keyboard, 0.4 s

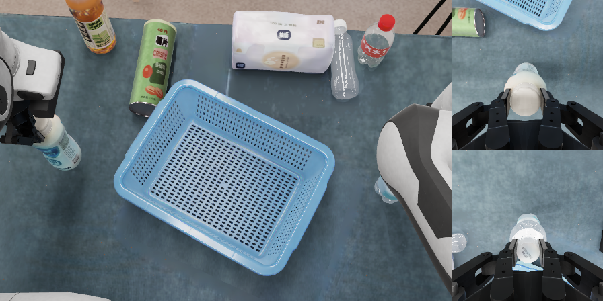R 304 779 258, 0 100 -1, -7 -1 -100, 28. L -304 779 325, 1 100 -1, -7 -1 -100, 37. Camera 1011, 0 94 33, 100 0 0

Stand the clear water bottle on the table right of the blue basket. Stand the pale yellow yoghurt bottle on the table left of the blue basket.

R> d14 f52 w1 x28 L> a9 f47 w2 x37
